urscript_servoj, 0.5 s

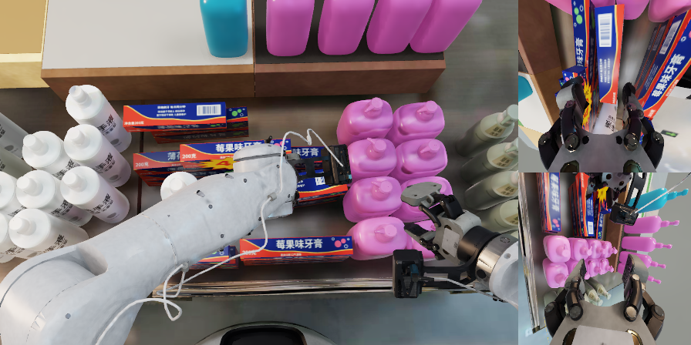R joints 40 3 -9 -132 -38 -52 34, 382 -231 367, 58 50 -64, 70 10 71, 68. L joints 134 92 -134 -83 -24 -18 -35, 468 -53 220, 24 -23 -94, -97 -12 -22, 62. Camera 242 12 1127, 26 -1 -97, -3 -100 0
servoj([0.7010, 0.0529, -0.1531, -2.3073, -0.6548, -0.9031, 0.5917]) # right
rq_move(110) # right
servoj([2.3401, 1.6122, -2.3371, -1.4433, -0.4214, -0.3090, -0.6067]) # left
rq_move(124) # left

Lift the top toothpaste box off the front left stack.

servoj([0.7005, 0.0943, -0.1572, -2.3059, -0.7168, -0.9230, 0.5241]) # right
servoj([2.3779, 1.6390, -2.3218, -1.4215, -0.4065, -0.2814, -0.5915]) # left
rq_move(122) # left
